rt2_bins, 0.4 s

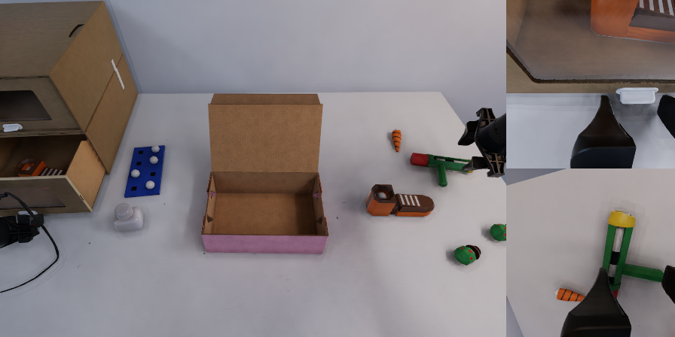R 469 -445 79, 36 -4 -93, -93 10 -36, 54. L 353 526 18, 73 2 -68, 3 -100 0, 51. Camera 10 31 575, 65 1 -76, -1 -100 -1

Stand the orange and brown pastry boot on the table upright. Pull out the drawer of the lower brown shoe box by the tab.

0 132 121 127 130 135 119 116 128 128 128 128 128 128 123
